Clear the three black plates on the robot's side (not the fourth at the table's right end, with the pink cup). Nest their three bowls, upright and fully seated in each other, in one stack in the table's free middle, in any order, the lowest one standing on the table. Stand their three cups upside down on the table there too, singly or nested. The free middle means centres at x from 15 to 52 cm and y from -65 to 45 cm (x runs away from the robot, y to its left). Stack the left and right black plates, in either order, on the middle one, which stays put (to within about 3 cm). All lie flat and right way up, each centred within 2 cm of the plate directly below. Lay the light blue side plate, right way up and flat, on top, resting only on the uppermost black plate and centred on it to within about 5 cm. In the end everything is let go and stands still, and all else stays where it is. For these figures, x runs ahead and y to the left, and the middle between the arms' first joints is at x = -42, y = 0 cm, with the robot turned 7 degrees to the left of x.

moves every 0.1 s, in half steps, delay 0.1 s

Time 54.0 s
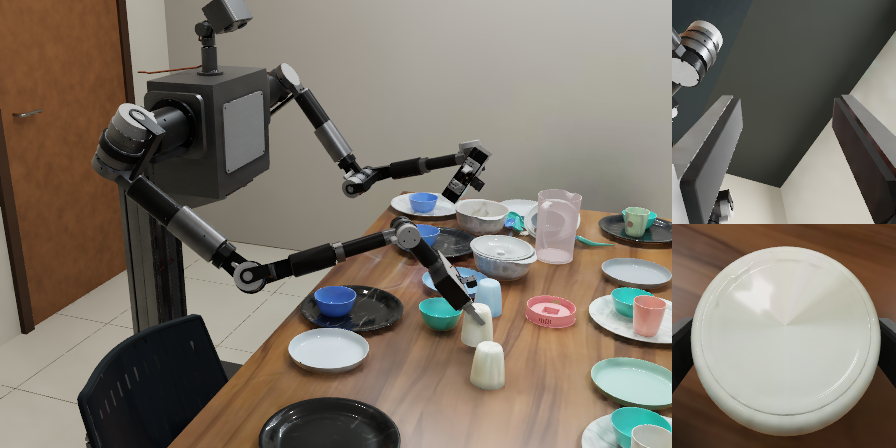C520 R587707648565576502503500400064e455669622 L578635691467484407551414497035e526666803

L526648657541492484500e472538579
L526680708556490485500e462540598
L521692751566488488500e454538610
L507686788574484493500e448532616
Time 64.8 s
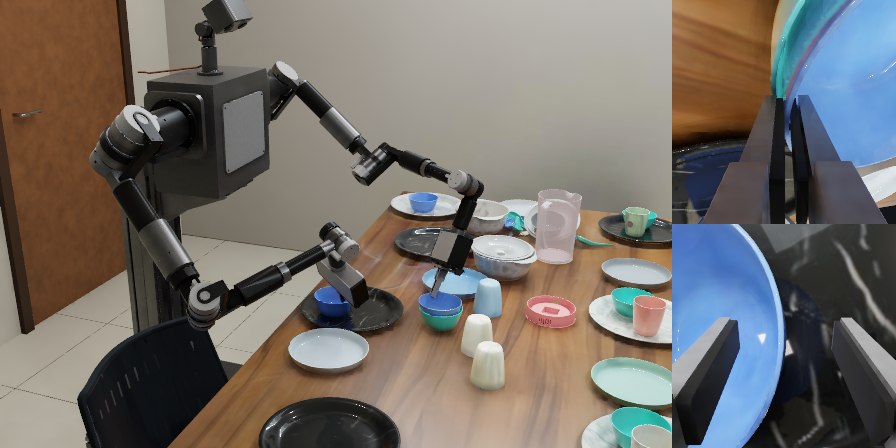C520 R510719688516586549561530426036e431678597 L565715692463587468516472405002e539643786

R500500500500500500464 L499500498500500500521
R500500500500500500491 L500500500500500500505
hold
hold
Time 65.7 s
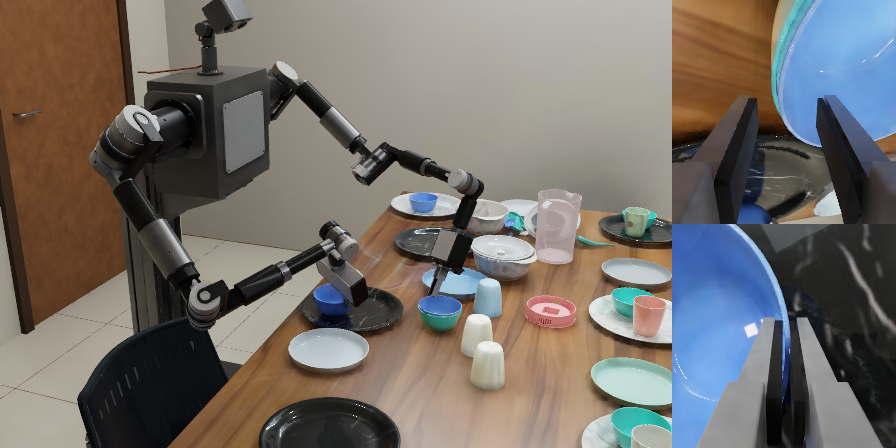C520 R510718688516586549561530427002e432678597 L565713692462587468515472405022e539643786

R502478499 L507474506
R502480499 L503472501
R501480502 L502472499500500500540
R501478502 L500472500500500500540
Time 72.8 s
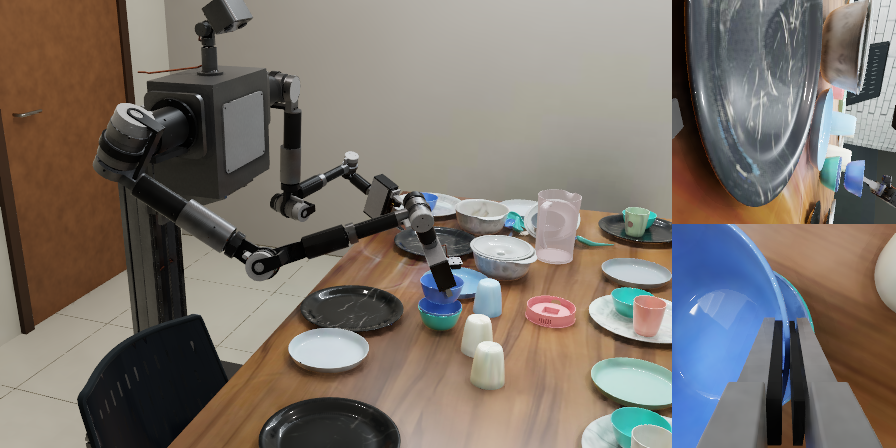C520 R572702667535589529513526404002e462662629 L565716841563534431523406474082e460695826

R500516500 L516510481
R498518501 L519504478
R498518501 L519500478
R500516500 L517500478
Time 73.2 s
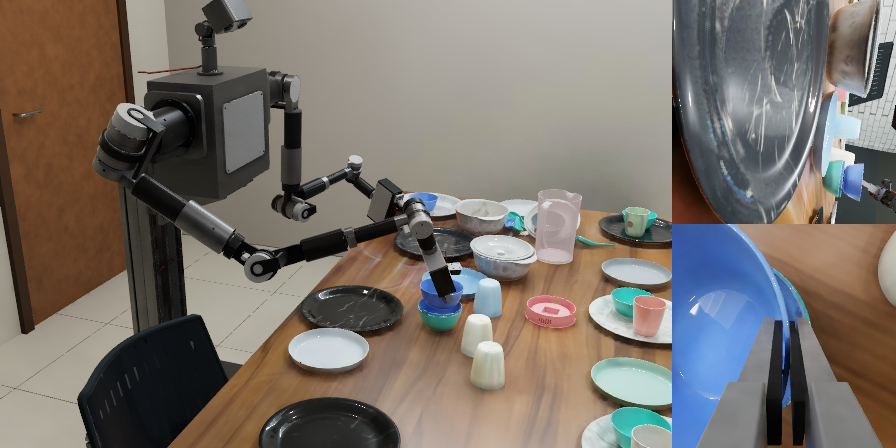C520 R572705667535589529513526404002e461664629 L568718837563535431523406474082e461695824

R500516500 L508500488500500500460
R500518500 L500500500500500500460
R500518500 L497500503500500500460
R498516501 L497500503500500500460
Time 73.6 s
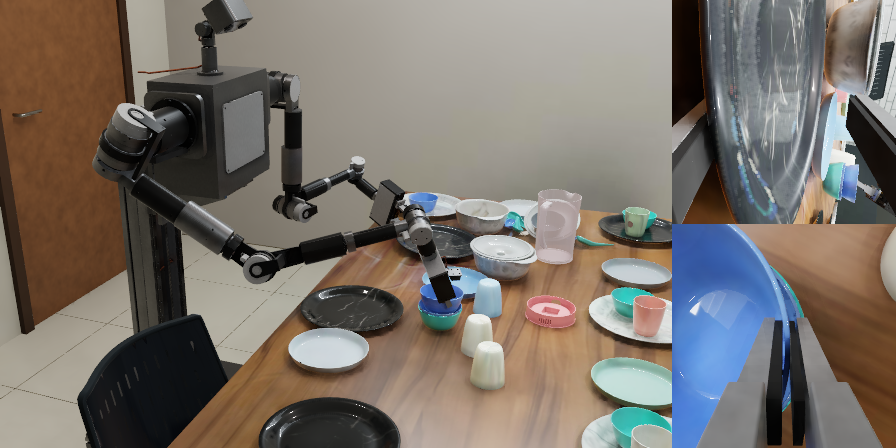C520 R572709667535589529513526404002e460664630 L569718835563535430523406474036e462695822

R498516501 L497500503500500500474
R500518500 L497500503500500500492
R500510500500500500521 L497500503500500500494
R500502500500500500521 L497500503500500500494
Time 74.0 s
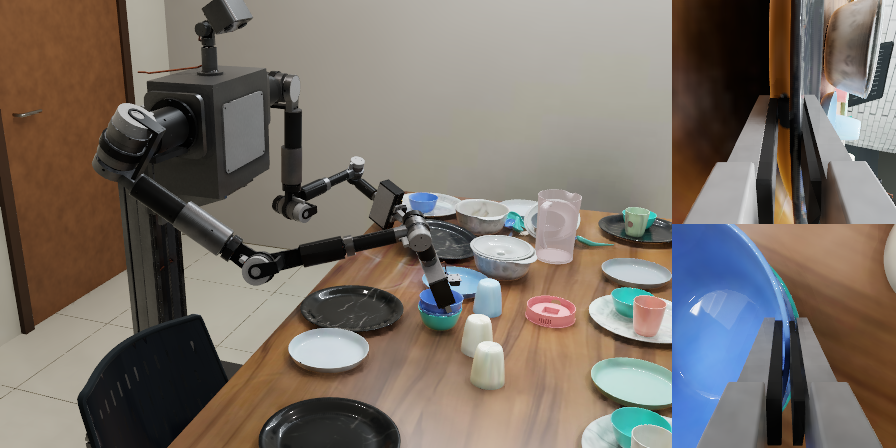C520 R572712667535589529513526404009e460665630 L569718835563534430523406474007e461695822

R500500500500500500506 L498498505500500500494
L498498505
hold
hold
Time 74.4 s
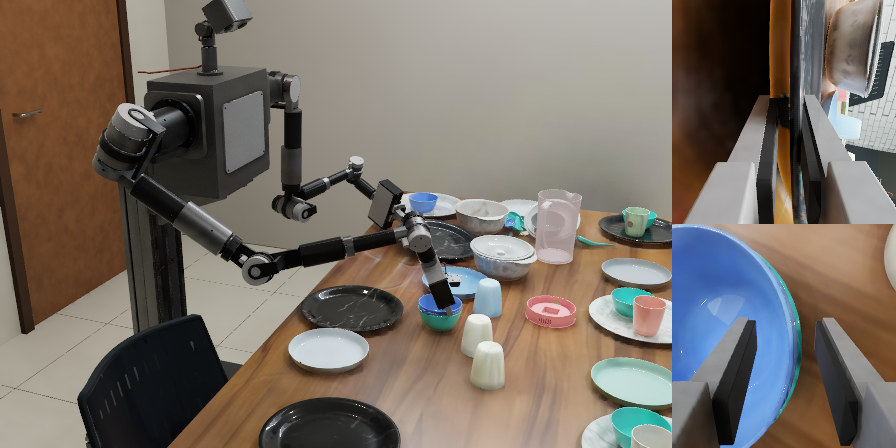C520 R572713667535589529513526404022e460665630 L568718836563535430523406474007e461695823

R497496499 L495490498
R497490497 L489480498
R496488495 L487476499
R496490495 L487476499
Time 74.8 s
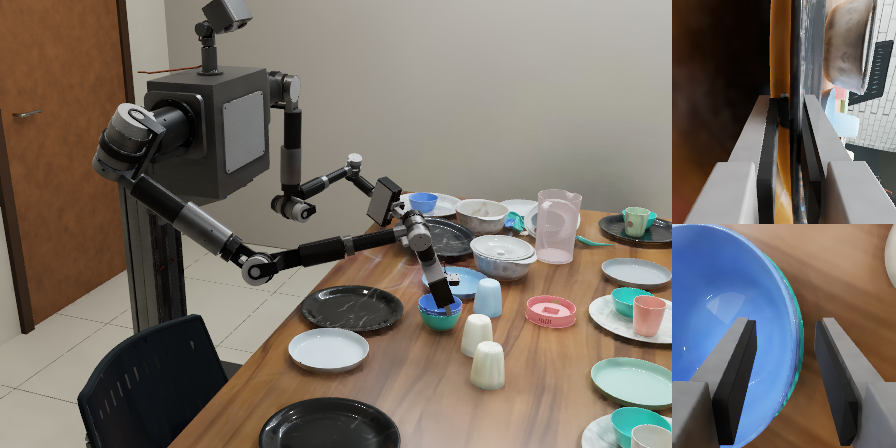C520 R571712667535589529514526404022e460665630 L566716836563535430523406473007e460695823

R497490497 L489476500
R497490497 L489474500
R496488495 L491474499
R496488495 L491474499
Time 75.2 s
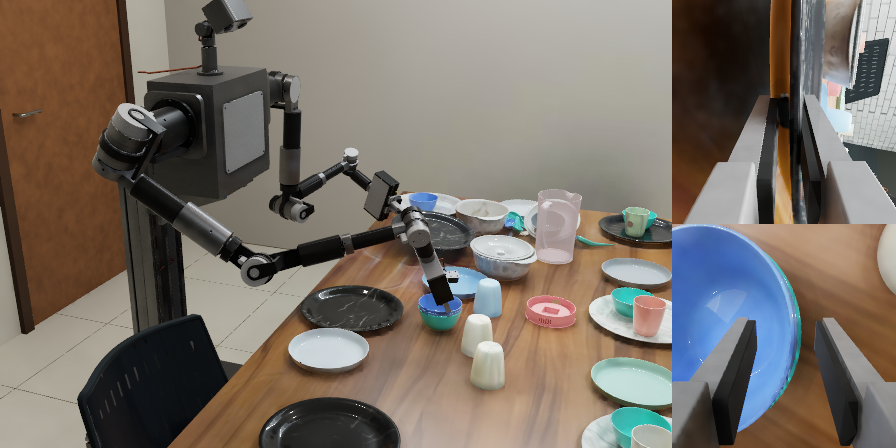C520 R571709666535589529514526404022e459666629 L564710836563535430523406474007e459695822

R497490497 L493474498
R497490499 L496474500
R499494498 L498484501e512500491
R499494498 L500486500e514500491
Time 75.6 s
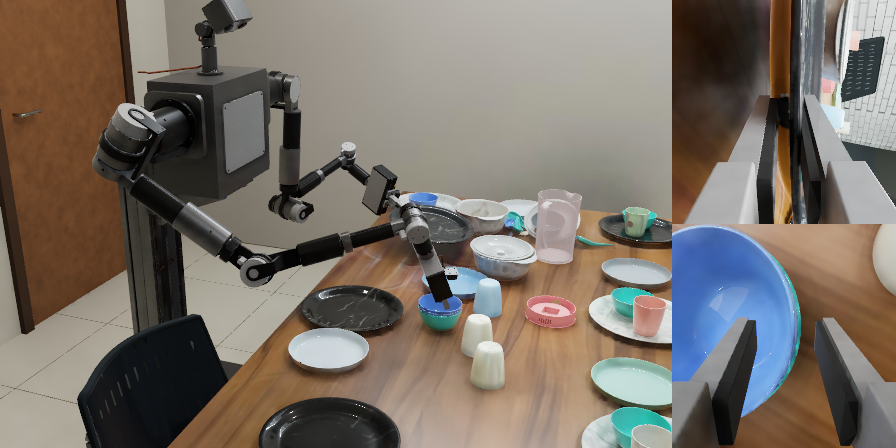C520 R570707665535589529514526404022e459666628 L562705836563535430523406474007e459695822

R500492500 L502480499
R502492499 L500482500
R500492500 L500484500
R500492500 L500484500
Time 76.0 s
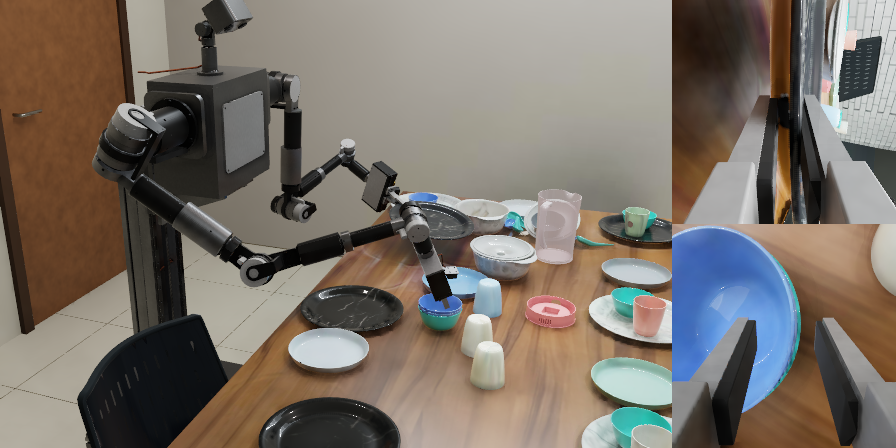C520 R570706665535589529513526404022e459665628 L562702836563535430523406474007e460695821

R500492500 L500484500
R500494500 L500486500
R500496500 L501488502e516500492
R500496500 L501490502e517500489
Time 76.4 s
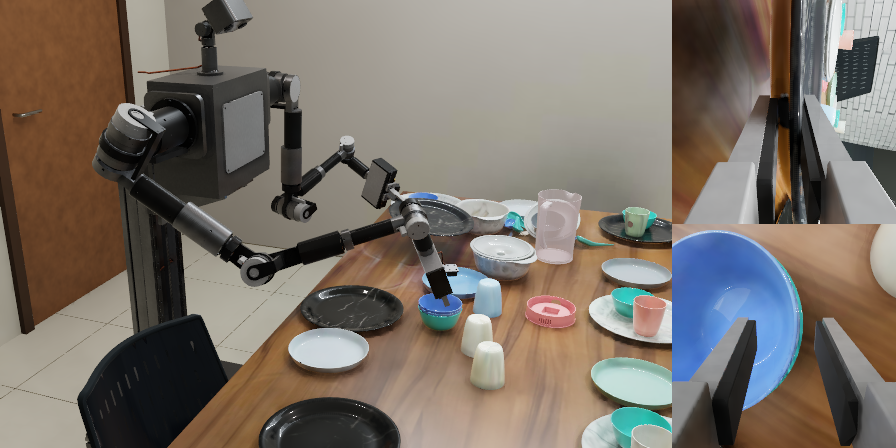C520 R569705665535589529514526404022e460665628 L562699835562535430523406474007e461695821

R500494500 L504488500
R500496500 L502490499
R502496499 L500492500
L500492500
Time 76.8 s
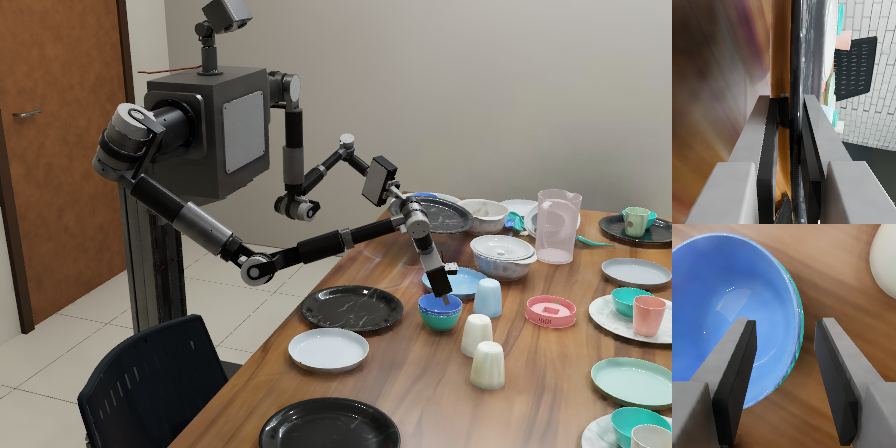C520 R570704665535589529514526404022e460665628 L562697836563535430523406474007e463695820

R500498500 L500494500
R500498500500500500540 L500494500e514500491
R500496500500500500540 L500494500e517498489
R500496500500500500533 L502492499
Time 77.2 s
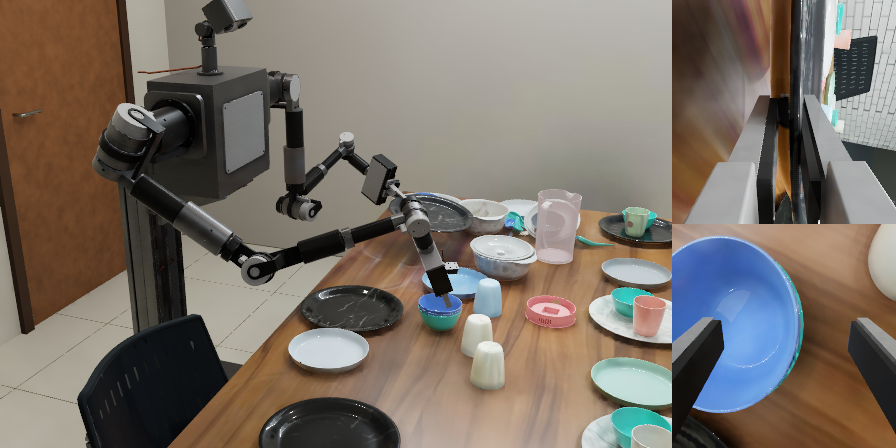C520 R570703665535589529514526404056e460665628 L562696836563535430523406474007e465695820

R500498500500500500520 L502494499
L502496499
R500498500 L500496500
L500494500
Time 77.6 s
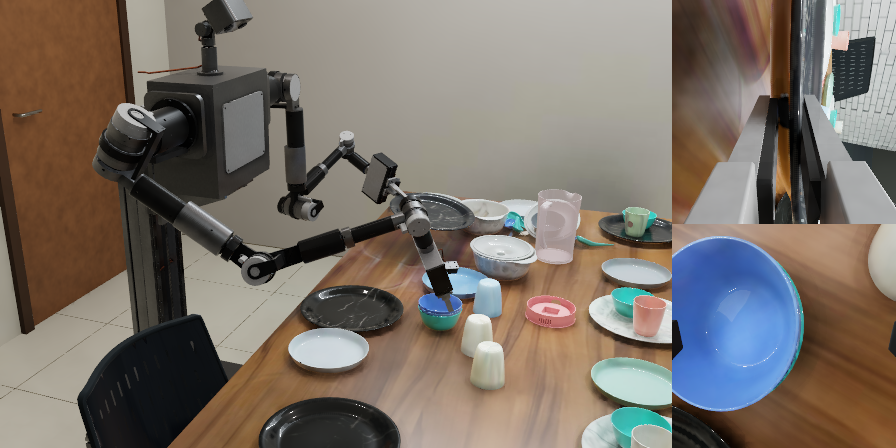C520 R570703665535589529514526404082e460664628 L562695836563535430523406474007e466695819

R500498500 L500494500e514498491
R500496500 L500494500e517498489
L503494501
L503494501
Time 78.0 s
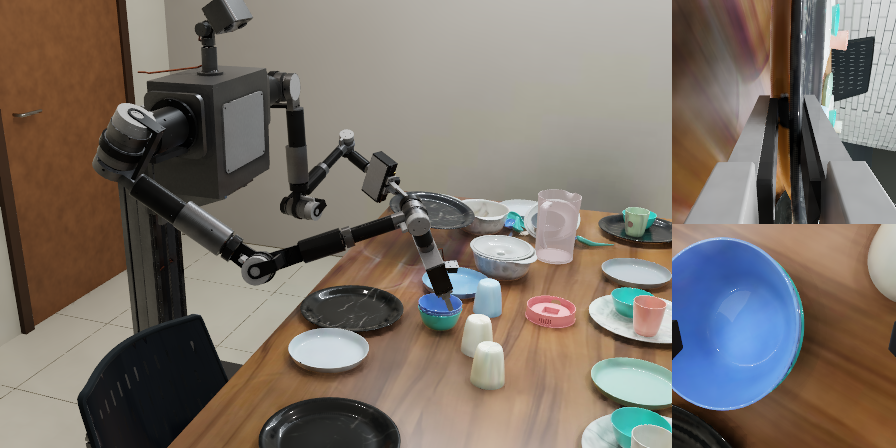C520 R570703665535589529514526404082e460664628 L562693836563535430523406474007e468695818

R500498500 L500494500
hold
hold
hold
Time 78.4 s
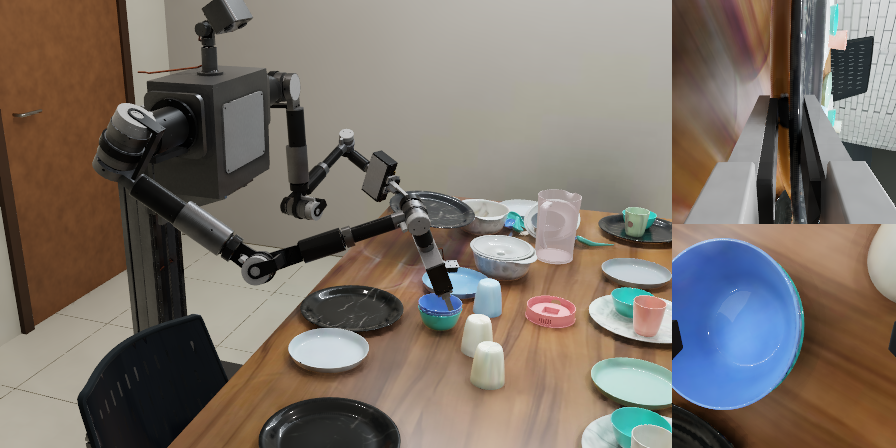C520 R570702665535589529514526404082e460664627 L562693836563535430523406474007e468694818

hold
R494500474501502504500e498500488
R481502405507502508500e489504453
R459500319517504511500e470508411
R431486252523508509500e452508379
R406462215527508503500e436502360
